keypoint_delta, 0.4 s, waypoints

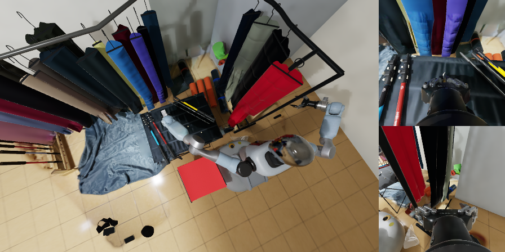R 958 1200 524, -65 59 48, 59 0 81, 104. L -253 1377 448, -22 85 48, 91 0 42, 8. Camera 1412, 0 97 23, 100 0 0

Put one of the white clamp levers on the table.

L500509504493500497508500504
